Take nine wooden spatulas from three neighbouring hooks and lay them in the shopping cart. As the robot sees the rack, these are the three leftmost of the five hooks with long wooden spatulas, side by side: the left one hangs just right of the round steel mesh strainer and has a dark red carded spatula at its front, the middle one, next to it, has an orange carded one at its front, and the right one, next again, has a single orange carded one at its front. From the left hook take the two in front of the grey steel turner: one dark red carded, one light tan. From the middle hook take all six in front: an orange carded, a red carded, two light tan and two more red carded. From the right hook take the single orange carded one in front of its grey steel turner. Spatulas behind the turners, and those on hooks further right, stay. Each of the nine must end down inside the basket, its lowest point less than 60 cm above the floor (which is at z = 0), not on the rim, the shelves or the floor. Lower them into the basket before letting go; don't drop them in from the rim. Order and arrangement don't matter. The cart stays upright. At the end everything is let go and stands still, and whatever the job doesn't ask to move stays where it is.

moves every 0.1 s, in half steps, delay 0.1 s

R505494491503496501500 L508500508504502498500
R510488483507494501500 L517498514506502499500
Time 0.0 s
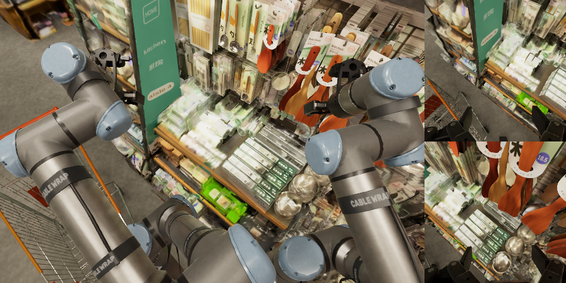C556 R584641369502588547600500497088 L432641380503588547600501492087

R515484474510490502500 L525496524510504498495
R519480468512488503500 L531496528513504499495
R515484474510490502500 L527496523510504498495
R517482473510490502500 L528496525510504498490
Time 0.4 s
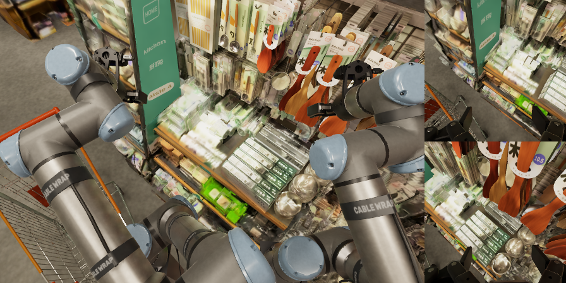C556 R585640367499587550600501500088 L435641382504586550600501491085

R517480473510488502500 L529496527512504497500
R514484477510490502500 L524496520510502498500
R515482474510490502500 L525498524510502498495
R516482471510488502500 L528496525510502498500
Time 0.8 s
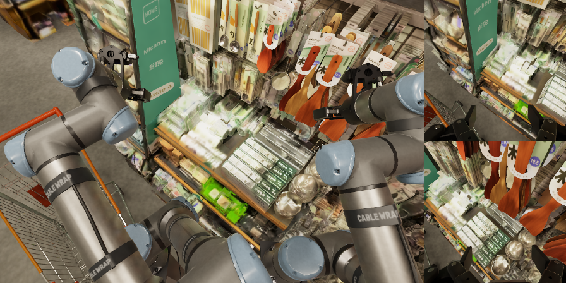C556 R587637364496585553600502504088 L438640385505584554599500490078

R514484477510492502500 L522498521508502499500
R515484474510490502500 L525496522510504498500
R517482473510490502500 L528498525510504498500
R513484479510490502500 L522498521508504499500
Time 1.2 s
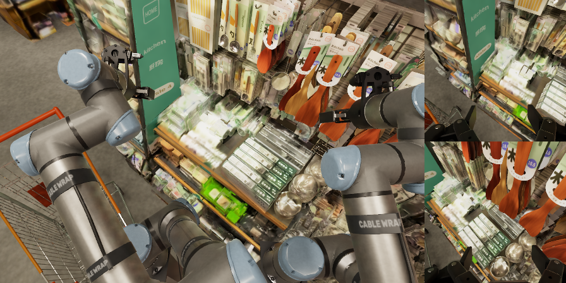C556 R589636361494583555600502508088 L440640387506582557599500489077

R516482476510490502500 L525498524510504498495
R517480473510488502500 L528496525510504498495
R514484477510492502500 L522498521510502498495
R515482474510490502500 L525496522510502498490
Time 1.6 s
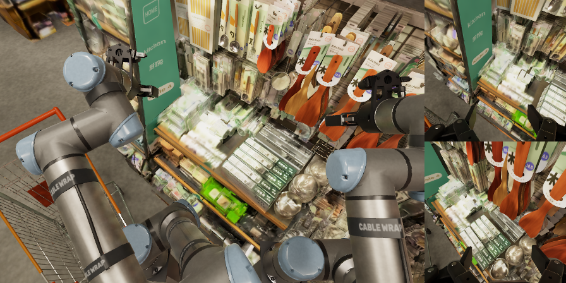C556 R591634358490580558599503513088 L444640390508580560599500487075

R516482471512490502500 L528496525512504497500
R512486477509490501500 L522498521508502499500
R515484474510490502500 L525498524510504498500
R517482473510488502500 L528498525510504498500
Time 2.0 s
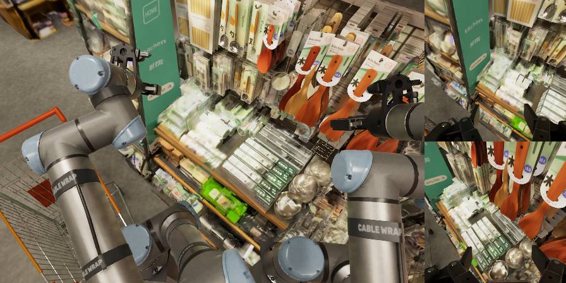C556 R593632355487578561598503517088 L447639393509577563599499486068

R512484477508490503500 L524498520508504499500
R516482476510490502500 L525498522510504498500
R517480473512490502500 L528496525510504498500
R513482479510492502500 L522498521510502498500
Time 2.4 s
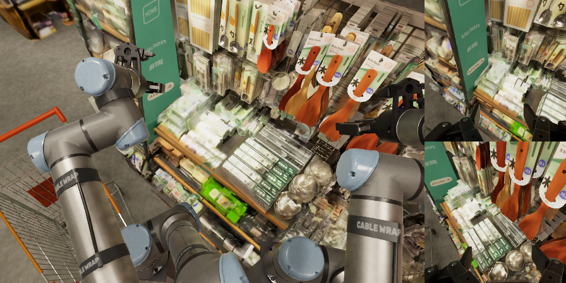C556 R595630352483576563598504521088 L450639396511574566599499485067

R516480476510490502500 L525498524510502498500
R515480474512488502500 L528496525512502497500
R513484479510490502500 L524498520508502499500
R516482476510490502500 L525496522510504498493
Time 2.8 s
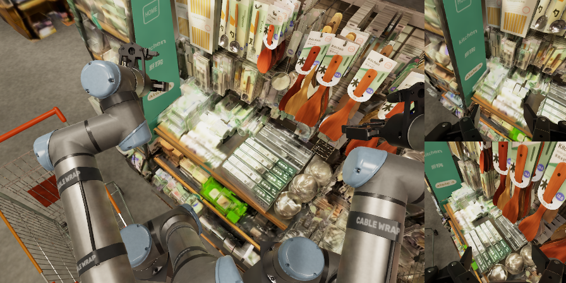C556 R596628349480573566597504525088 L452638398512571569599499484067

R517480473510490502500 L528496525510504498493
R515482479508492503500 L522498521508504499493
R516480476510490502500 L525498524510504498490
R517480473510488502500 L528498525510504498500
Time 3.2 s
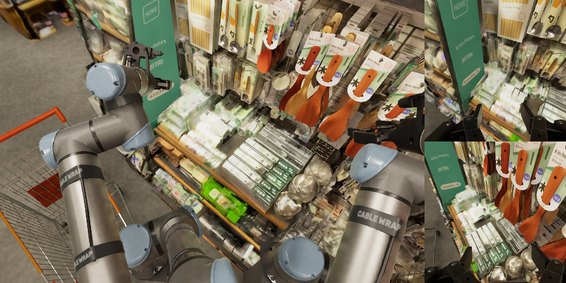C556 R598626346476570567595504530088 L455638401513568572598499482061

R512484477510490502500 L524498520510502498500
R515482474510490502500 L526498521510502498495
R517480473512490502500 L527496523512504497500
R513482479510492502500 L521498519508502499500
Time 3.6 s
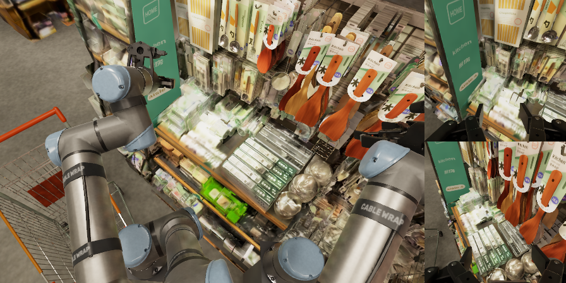C556 R600624343473567569594504534088 L458638404515565574598499481057

R516480476510490502500 L525498522510504498500
R515480474510490502500 L527496523510504498500
R515482479509490501500 L522498521508504499500
R514482477510490502500 L525498522508504499496
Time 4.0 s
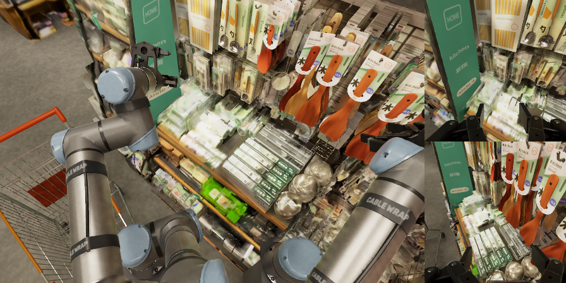C556 R602622340469564570593503538088 L461637406516562577598499480055

R514482477510490502500 L525498522510502498500
R515484479510492502500 L524498520508502499500
R515484479510492502500 L522498521510502498490
R515484479507492501500 L521498519508502499500
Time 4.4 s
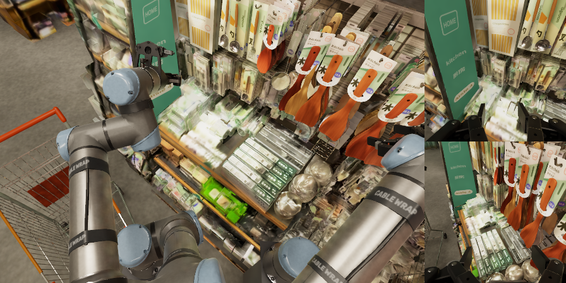C556 R603620337466561571591503541088 L464637409518559579598499478052

R513484479507492501500 L520498517508502499500
R512484482507492501500 L518498516508502499500
R510486483507494501500 L518498516506502499500
R509488485507494501500 L517498514506502499500
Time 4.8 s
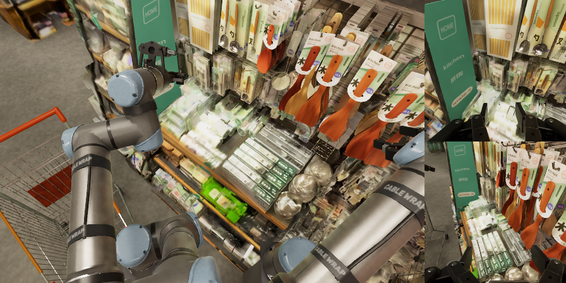C556 R605619334463559572590502545088 L467637411519556581597500478045

R509488485505494502500 L514498513
R508490488505494502500 L514498512504502498500
R508490488504496500500 L511498511504502498500
R507490491504496500500 L511500511
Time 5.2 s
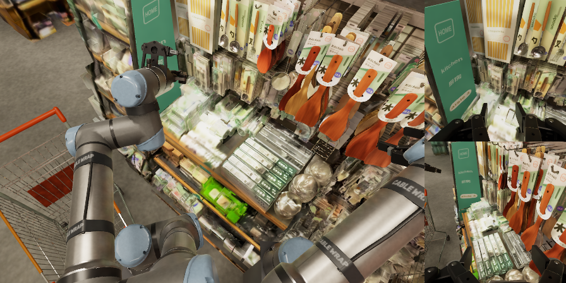C556 R606617332461557572588502547088 L468636413520554582597500477045

R507492491 L510500509504502498500
R506492493 L509500507
R506494493503496501500 L508500508
R504494494 L507500506504500500500
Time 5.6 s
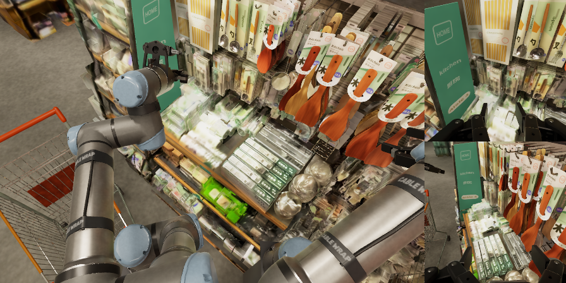C556 R607617331460556573588501548088 L469636414520553582597500476045

R504494494 L507500506
R504494494503498501500 L507500506
R504494494 L507500506502502499500
R504494494504498500500 L507498506
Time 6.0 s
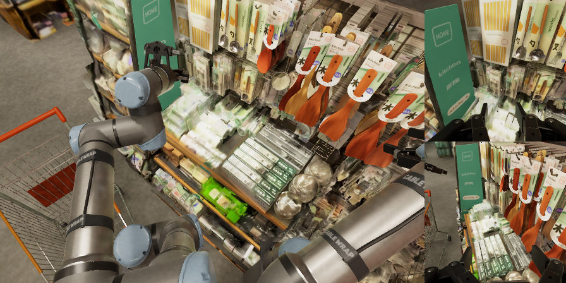C556 R607616331458555573587501549088 L470636414520552583597500476045

R504494494 L507498506502502499500
R504494494 L507498506
R504494494503496501500 L507496506
R504494494 L507496506504500500500
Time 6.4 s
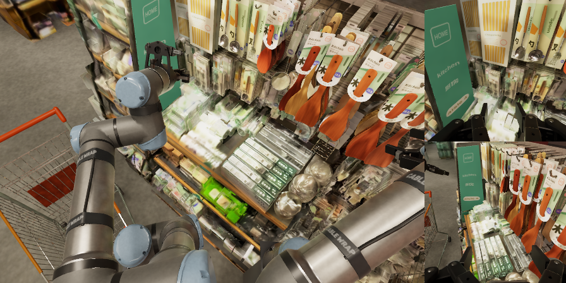C556 R608616330458554573587501550088 L471636415521552583597500475045

R505494496 L505498507
R503496497 L504498505
R504496498 L503500503
hold
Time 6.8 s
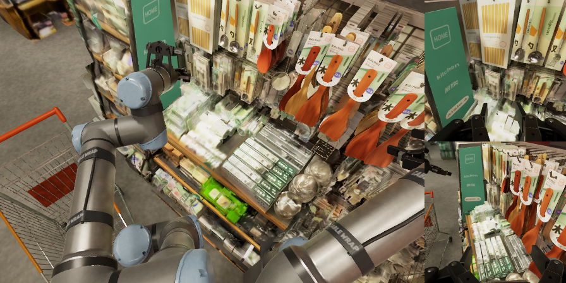C556 R608615329457553573586501551088 L472636415521550584597500475045

hold
hold
hold
hold
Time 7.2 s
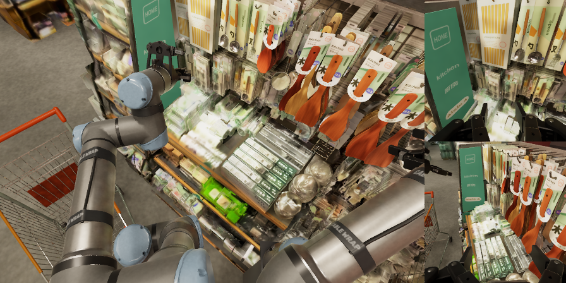C556 R608615329457553573586501551088 L472636416521550584597500475045

L504498505
L516490517504502505500
L535476535508502509500
L564458558515504515500
L596444579524504520500
L637430592532504523500
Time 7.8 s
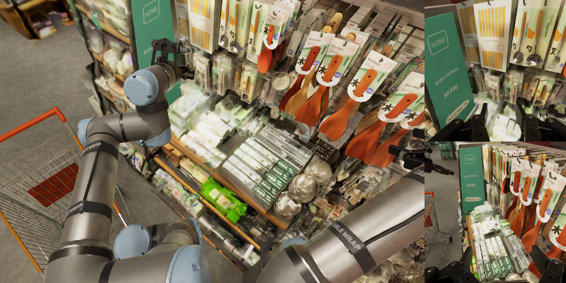C556 R608615329457553573586501551088 L476634419520548585597504475045

L682420596540504522500
L728414588546502517500
L690432563537502510500
L722436541541500504500
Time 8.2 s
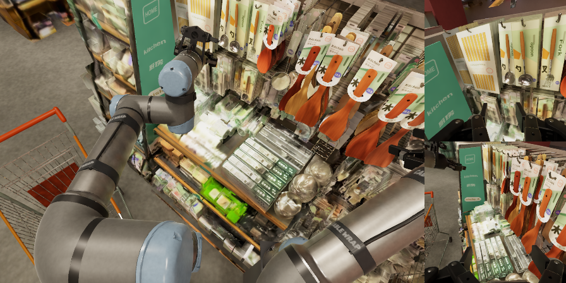C556 R608615329457553573586501551088 L495625431518537591595517475045

L750442511542500497500
L704456500533500497500
L736462472537500491500
L754474438537500484500
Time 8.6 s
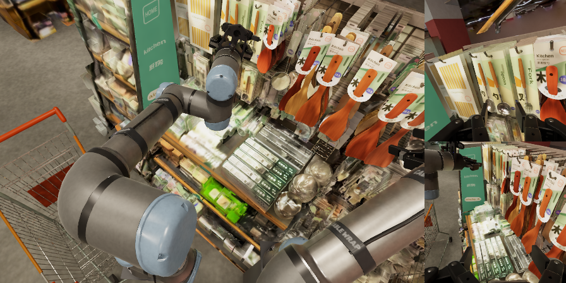C556 R608615329457553573586501551088 L522618434517522596595522478045

L703484442529500486500
L720496409530500479500
L719510381528500473500
L719524357526500469500
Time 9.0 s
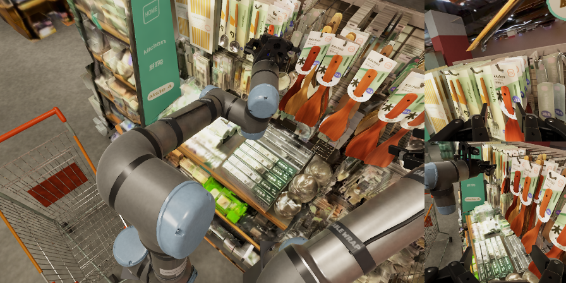C556 R608615329457553573586501551088 L549616427518507598596519481045

L668522379518500475500
L647530376516500476500
L617532387510500478500
L591528407508500483500
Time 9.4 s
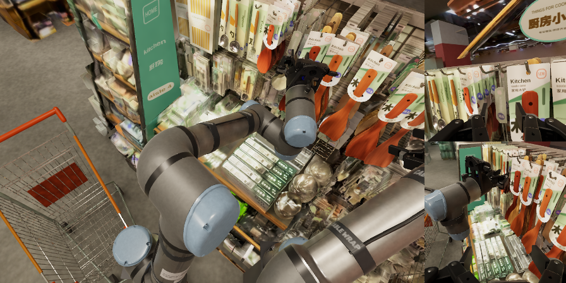C556 R608615329457553573586501551088 L571619412519496598598510482045

L561520433505500487500
L537512458503500492500
L519506479
L509502492
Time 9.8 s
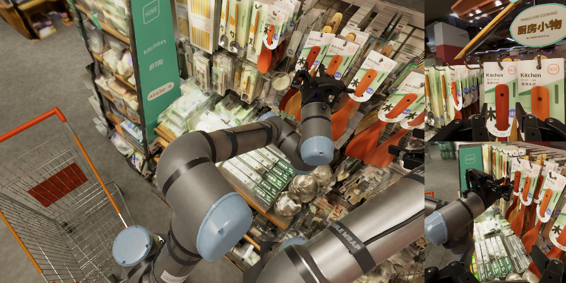C556 R608615329457553573586501551088 L580621403518493598598505482045

L505500496
hold
hold
hold
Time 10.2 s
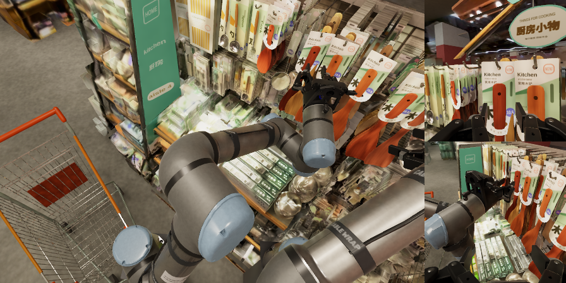C556 R608615329457553573586501551088 L581622402518492598598504482045

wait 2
L508498538
L519492605
L522490638
L518492625
L510494589
L505498552
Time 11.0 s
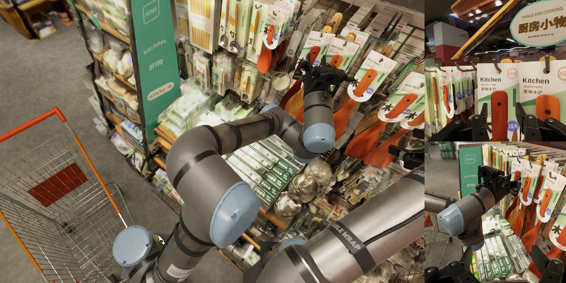C556 R608615329457553573586501551088 L583620415518492598598504482045

L501500528
L499500513
L499500507
L500500504
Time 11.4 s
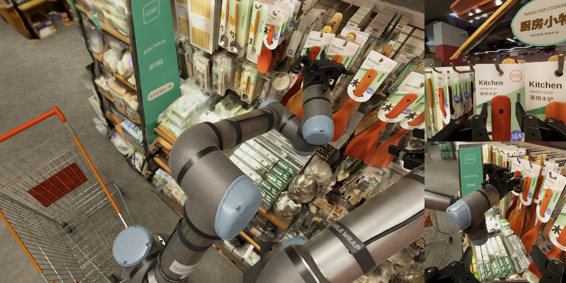C556 R608615329457553573586501551088 L584620419518492598598504482045

hold
hold
hold
hold
L499500498500502500460
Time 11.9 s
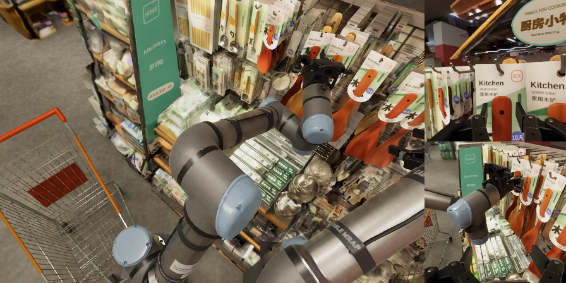C556 R608615329457553573586501551088 L584620420518492598598504482045

L499500498500502500460
L499500498500502500460
hold
L497496499499500498470
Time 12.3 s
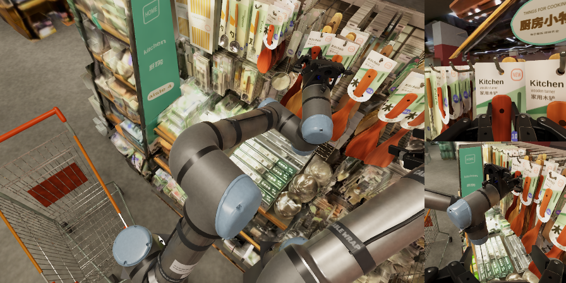C556 R608615329457553573586501551088 L584621420519493598598504481030

L499498498499500498470
L499498498500500500470
hold
hold
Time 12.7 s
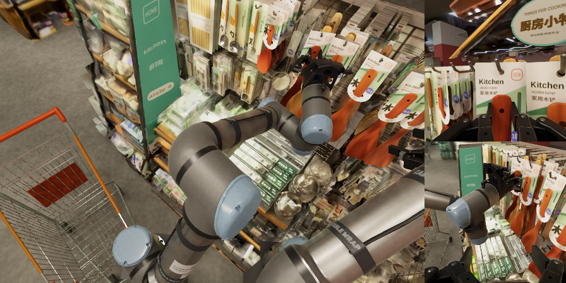C556 R608615329457553573586501551088 L584620420519493598598504481030

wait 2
L497500499498502505490
L495498498494504511490
L491496495491506515490
L490494496489506520490
L487494495487506521490
L486494493488508523490
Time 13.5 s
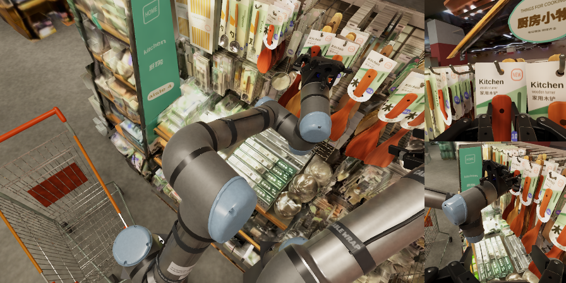C556 R608615329457553573586501551088 L583620419521497598597509479030

L486494493488508523490
L486494493488508523490
L486494493488508523490
L486494493488508523490
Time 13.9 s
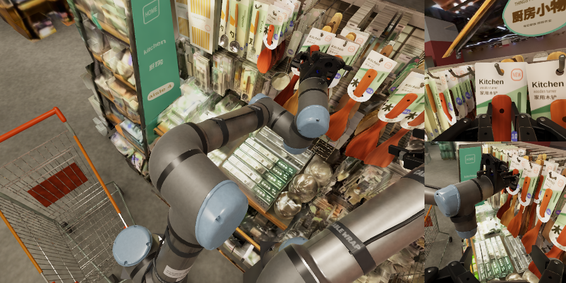C556 R608615329457553573586501551088 L581619418524504597595517475030

L486494493486508523490
L486494493486508523490
L486494493486508523490
L486494493488508523490
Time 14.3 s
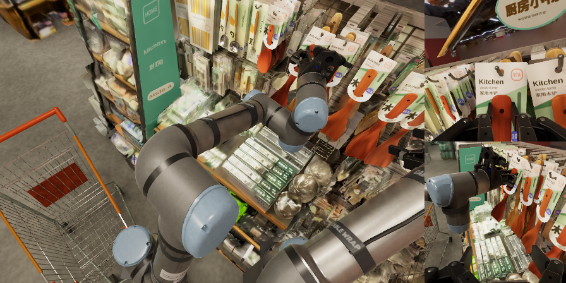C556 R608615329457553573586501551088 L580618417527512596592525471030

L486494493488508523490
L484494494488508523490
L484492494488508523490
L483490492487508521490
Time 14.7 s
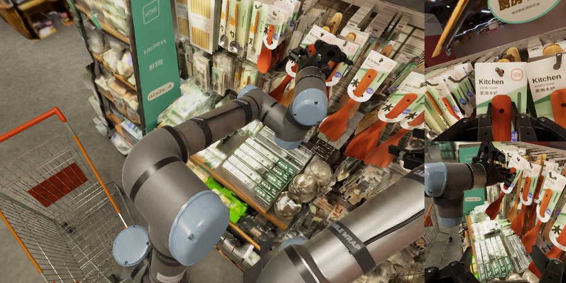C556 R608615329457553573586501551088 L578617416529519594589532466030

L483486490488506518490
L483482490491504515490
L482478488493502509490
L483476486496502506490
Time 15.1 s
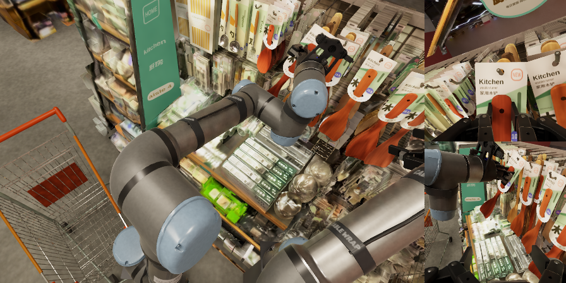C556 R608615329457553573586501551088 L577616415530526592585537462030

L481478480
L476480475
L472486471
L471490467
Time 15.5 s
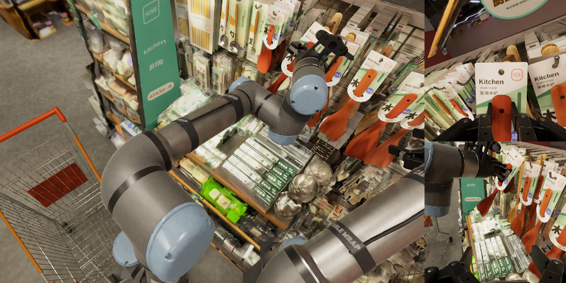C556 R608615329457553573586501551088 L574613412530528591584538461030

L477494473
L477498471
L479498470
L483500475
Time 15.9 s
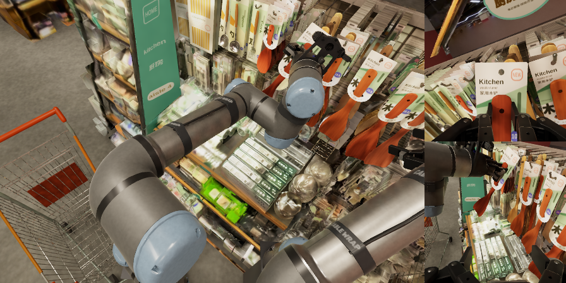C556 R608615329457553573586501551088 L571612409529528591584539461030

L480500474
L480500474
L481500476
L481500476
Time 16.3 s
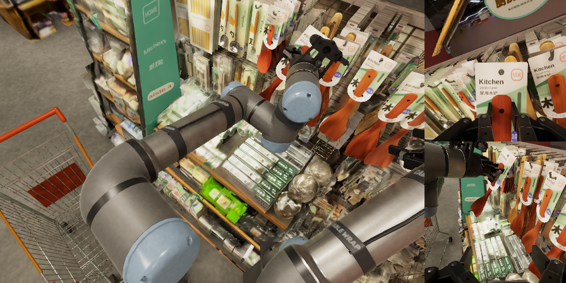C556 R608615329457553573586501551088 L569612406529528591584539461030

L484500477
L484498477
L485498480
L486498482
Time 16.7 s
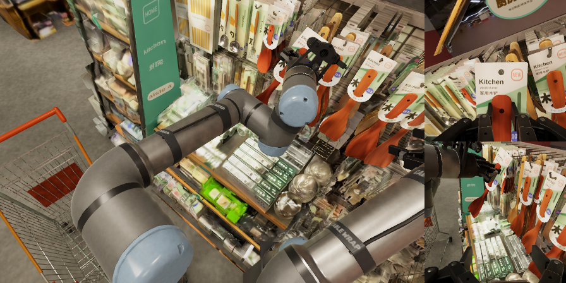C556 R608615329457553573586501551088 L566612403529528591584539461030

L488500483
L488500483
L489500485
L490500487
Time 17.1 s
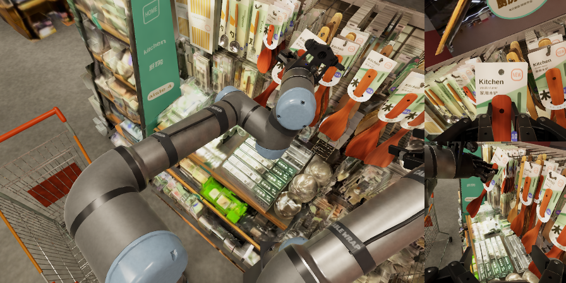C556 R608615329457553573586501551088 L565612401529528591584539461030

L493500488
L493500490
L493500490
L494500492
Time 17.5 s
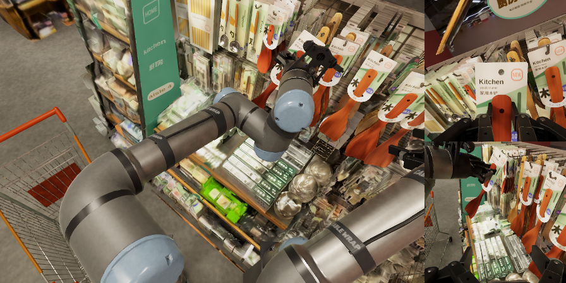C556 R608615329457553573586501551088 L563612400529528591584539461030

L494500492
L497500493
L497500493
L497500493
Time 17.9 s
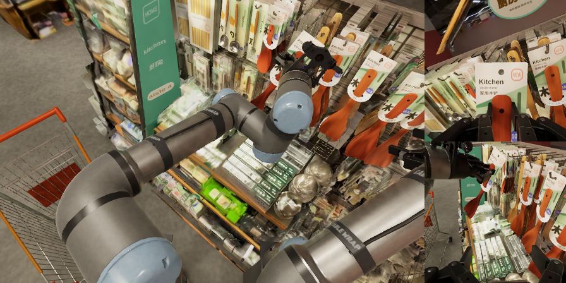C556 R608615329457553573586501551088 L563612399529528591584539461030

L497500493
L495500493
L495500493
L495502493
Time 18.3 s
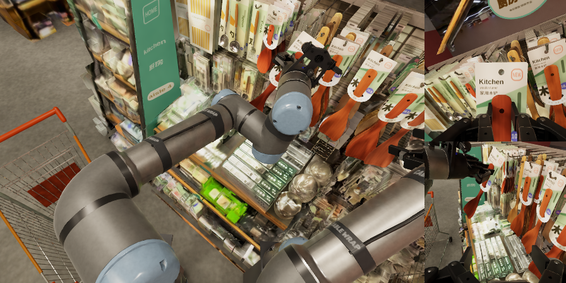C556 R608615329457553573586501551088 L562612398529528591584539461030

L495502493
L497502493
L498500494
L498500496
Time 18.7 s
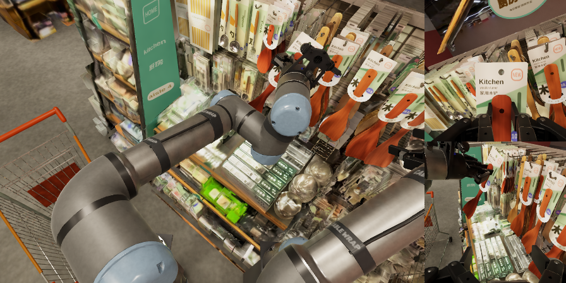C556 R608615329457553573586501551088 L561612397529528591584539461030

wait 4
L498504505
L485514521496496502490
L465528550495492504490
L436548584491484510490
L405572619487478514490
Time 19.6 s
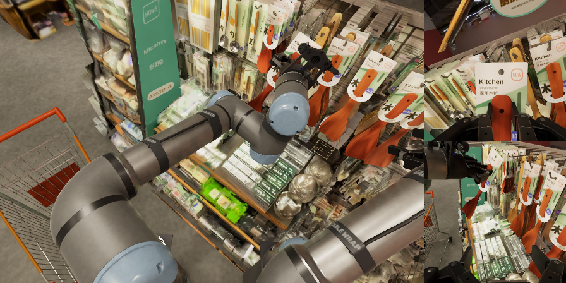C556 R608615329457553573586501551088 L560613399528529592584538462030

L368596650482472519490
L331618674478468520490
L358598641481474517490
L326612652477470516490
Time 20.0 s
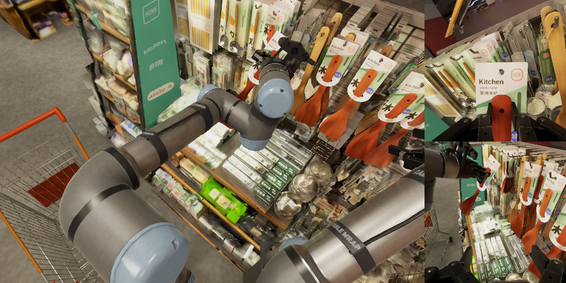C556 R608615329457553573586501551088 L546623415517536592585542468030

L288628660473464518490
L322606628478470514490
L274626637471464514490
L326596598479474511490
